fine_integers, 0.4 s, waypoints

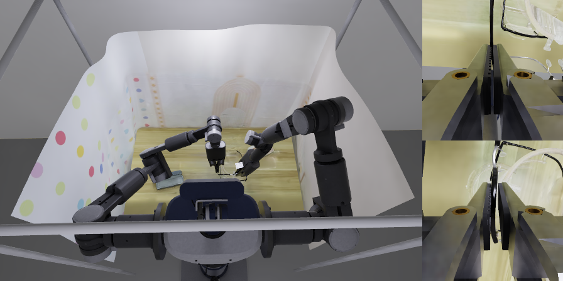R 334 -134 229, 4 28 -96, 98 17 9, 6. L 353 -28 239, -20 -5 -98, 9 -100 3, 1. Camera -167 0 1419, 51 0 -86, -2 -100 -1
33390,-13355,22881,-19025,-22791,-3631,609,35319,-2839,23912,30857,1308,-3195,139

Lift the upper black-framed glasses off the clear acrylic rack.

33463,-12276,23487,-17808,-23549,-3853,0,34363,-1633,24600,30697,2924,-3338,0
